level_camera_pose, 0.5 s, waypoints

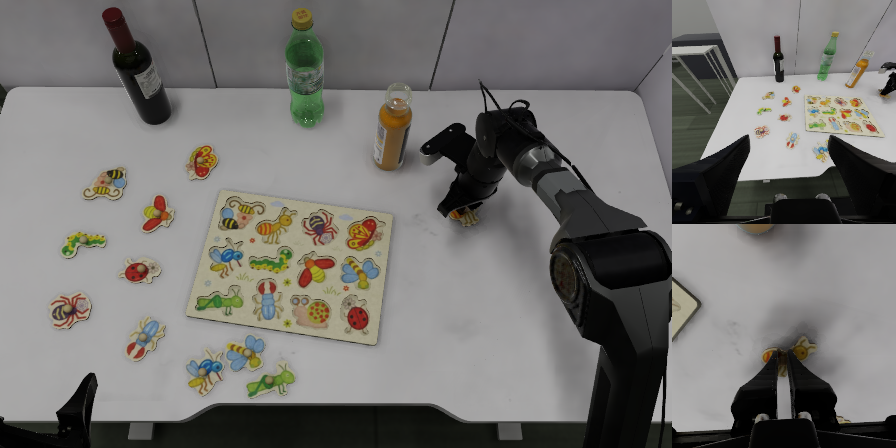R 219 818 435, -4 100 4, 77 1 64, 11. L -308 609 105, 3 54 84, 100 2 -5, 99. Camera 847, 1 90 43, 100 -1 0
R555704359496600504577501564011 L423652276503554584600502495099

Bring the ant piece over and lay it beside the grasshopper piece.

R555702359496600505577500564000
